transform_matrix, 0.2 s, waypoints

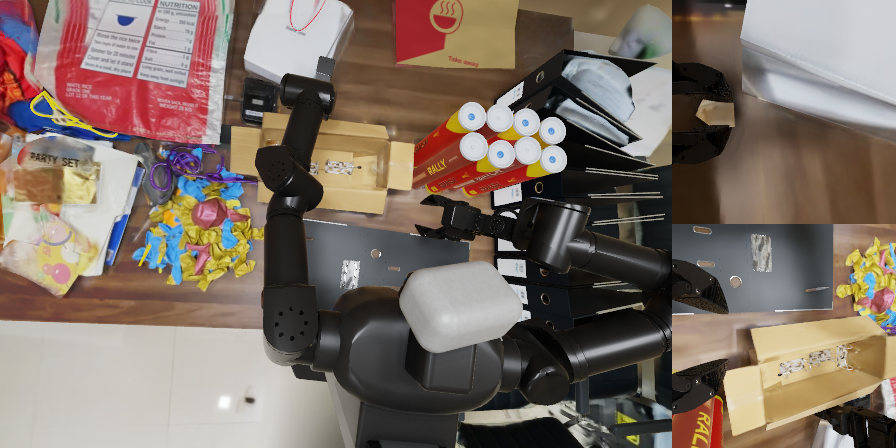R 293 -80 262, 14 45 -88, 99 -7 13, 55. L 614 235 16, 27 -3 -96, -6 -100 1, 25. Camera 150 249 1158, 9 -12 -99, 15 -98 13
right matrix: 0.002 0.989 0.145 0.293 0.891 -0.068 0.450 -0.080 0.455 0.128 -0.881 0.262; gripper: 0.055
left matrix: 0.961 -0.060 0.272 0.614 -0.055 -0.998 -0.027 0.235 0.273 0.011 -0.962 0.016; gripper: 0.025

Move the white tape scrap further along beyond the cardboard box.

right matrix: 0.002 0.990 0.144 0.293 0.891 -0.068 0.450 -0.080 0.455 0.128 -0.881 0.262
left matrix: 0.963 -0.059 0.263 0.612 -0.052 -0.998 -0.037 0.234 0.265 0.022 -0.964 0.015; gripper: 0.020
